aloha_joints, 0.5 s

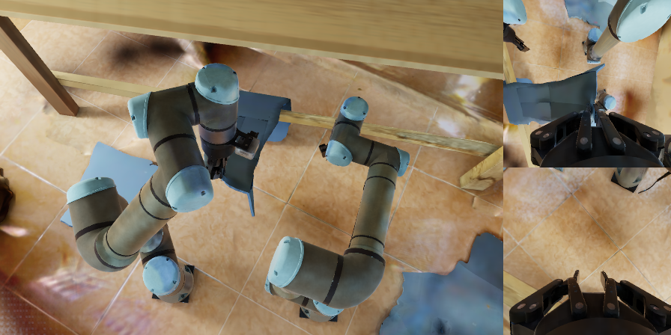R joints 76 -92 103 -102 -91 -39, 487 -265 253, 0 0 -100, -43 90 0, 49. L joints 28 -95 43 -32 -96 -137, 218 83 632, -16 4 -99, -96 25 16, 9. Camera -116 -36 1471, 39 5 -92, 12 -99 0
[0.482, -1.666, 0.751, -0.556, -1.684, -2.388, 0.10, 1.319, -1.610, 1.804, -1.780, -1.580, -0.684, 0.56]

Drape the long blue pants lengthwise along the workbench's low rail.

[0.295, -1.657, 0.604, -0.348, -1.862, -2.575, 0.00, 1.319, -1.610, 1.804, -1.780, -1.580, -0.684, 0.55]
